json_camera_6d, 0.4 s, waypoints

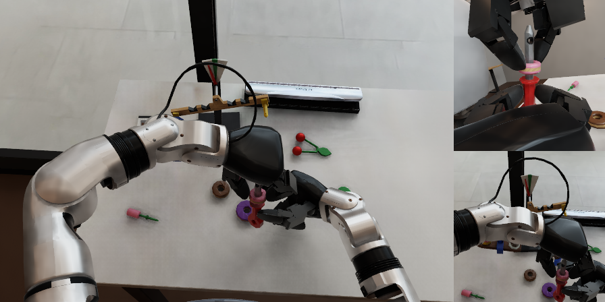R 52 100 664, -90 31 -30, -44 -62 65, 15, tips -12 67 124, -12 90 121, -48 37 56. L 50 68 631, 1 72 70, 98 12 -15, 26, tips 22 69 122, 25 101 127, 51 42 48. Camera 709, -1 -50 -86
{"right": {"position": [0.052, 0.100, 0.664], "rotation": [-0.017, -0.716, -0.697, -0.435, -0.623, 0.650], "gripper": 0.015, "thumb": [-0.012, 0.067, 0.124], "index": [-0.012, 0.090, 0.121], "middle": [-0.048, 0.037, 0.056]}, "left": {"position": [0.050, 0.068, 0.631], "rotation": [0.192, -0.686, 0.702, 0.981, 0.125, -0.146], "gripper": 0.026, "thumb": [0.022, 0.069, 0.122], "index": [0.025, 0.101, 0.127], "middle": [0.051, 0.042, 0.048]}}

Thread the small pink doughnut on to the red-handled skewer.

{"right": {"position": [0.052, 0.100, 0.664], "rotation": [-0.017, -0.716, -0.698, -0.434, -0.623, 0.650], "gripper": 0.000, "thumb": [-0.012, 0.067, 0.124], "index": [-0.012, 0.091, 0.122], "middle": [-0.048, 0.037, 0.056]}, "left": {"position": [0.050, 0.071, 0.633], "rotation": [0.197, -0.689, 0.697, 0.980, 0.134, -0.145], "gripper": 0.044, "thumb": [0.023, 0.064, 0.122], "index": [0.026, 0.105, 0.128], "middle": [0.051, 0.042, 0.048]}}
